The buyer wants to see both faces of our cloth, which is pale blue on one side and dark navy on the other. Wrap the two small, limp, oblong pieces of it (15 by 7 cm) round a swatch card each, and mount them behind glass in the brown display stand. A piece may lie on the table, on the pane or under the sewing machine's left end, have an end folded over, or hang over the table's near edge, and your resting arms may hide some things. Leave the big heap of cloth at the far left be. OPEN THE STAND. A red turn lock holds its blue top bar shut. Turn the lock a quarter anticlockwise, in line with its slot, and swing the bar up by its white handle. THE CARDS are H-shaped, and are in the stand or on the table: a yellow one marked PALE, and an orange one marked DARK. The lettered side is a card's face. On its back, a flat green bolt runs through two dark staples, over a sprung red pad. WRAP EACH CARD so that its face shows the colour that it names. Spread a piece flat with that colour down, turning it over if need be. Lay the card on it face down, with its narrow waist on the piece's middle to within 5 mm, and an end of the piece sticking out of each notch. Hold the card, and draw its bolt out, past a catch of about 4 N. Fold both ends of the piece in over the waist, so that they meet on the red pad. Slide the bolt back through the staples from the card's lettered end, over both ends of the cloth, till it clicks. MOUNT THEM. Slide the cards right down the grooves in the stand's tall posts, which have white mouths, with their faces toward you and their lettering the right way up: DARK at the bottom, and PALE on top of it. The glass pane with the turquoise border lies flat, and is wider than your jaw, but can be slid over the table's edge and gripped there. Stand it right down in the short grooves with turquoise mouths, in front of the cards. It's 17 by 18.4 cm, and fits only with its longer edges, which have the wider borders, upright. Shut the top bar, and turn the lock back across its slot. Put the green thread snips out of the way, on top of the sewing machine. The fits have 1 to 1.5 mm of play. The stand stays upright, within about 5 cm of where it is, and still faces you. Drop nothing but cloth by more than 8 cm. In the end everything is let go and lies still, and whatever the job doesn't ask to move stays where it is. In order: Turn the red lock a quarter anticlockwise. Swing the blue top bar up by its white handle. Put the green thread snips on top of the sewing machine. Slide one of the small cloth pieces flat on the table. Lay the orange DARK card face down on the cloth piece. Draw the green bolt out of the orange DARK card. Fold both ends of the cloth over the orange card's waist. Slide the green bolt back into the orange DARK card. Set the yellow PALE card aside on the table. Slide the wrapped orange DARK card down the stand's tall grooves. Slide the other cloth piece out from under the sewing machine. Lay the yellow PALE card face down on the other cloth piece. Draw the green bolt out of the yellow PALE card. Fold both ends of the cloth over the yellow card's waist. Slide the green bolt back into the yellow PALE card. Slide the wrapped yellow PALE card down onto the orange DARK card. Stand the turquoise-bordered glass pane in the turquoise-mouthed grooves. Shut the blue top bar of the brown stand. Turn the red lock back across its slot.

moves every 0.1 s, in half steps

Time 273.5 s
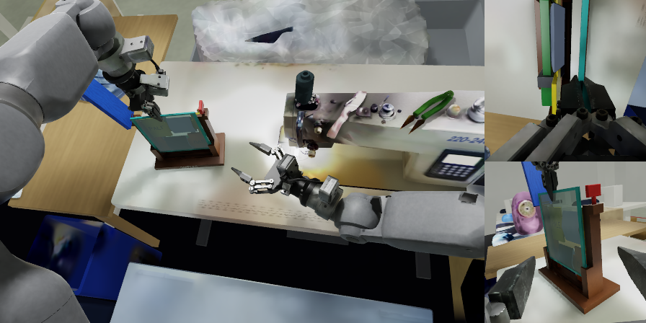C563 R469676342417500555555500583078e602623273 L419667366507600502503502400004e419561280

L500516498
L500514498
L500516498
L498516498
